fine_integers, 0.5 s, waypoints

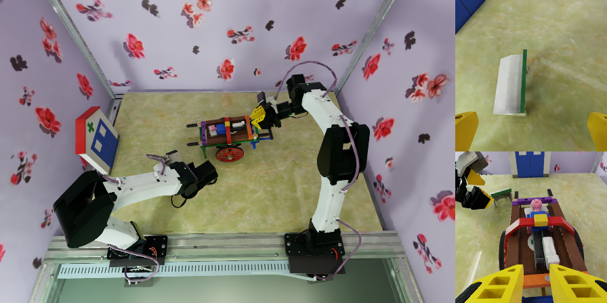R 405 -109 201, -2 90 -43, 100 3 0, 22. L 240 194 95, 59 46 -66, 49 -85 -16, 93. Camera -106 -5 847, 50 -1 -86, -1 -100 0
40494,-10942,20105,-15013,-15418,-9536,2219,23981,19361,9514,-25173,-5798,-10482,9296

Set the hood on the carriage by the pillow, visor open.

40564,-10922,20082,-15051,-15440,-9529,2198,24257,20249,10199,-24257,-5510,-11108,9380
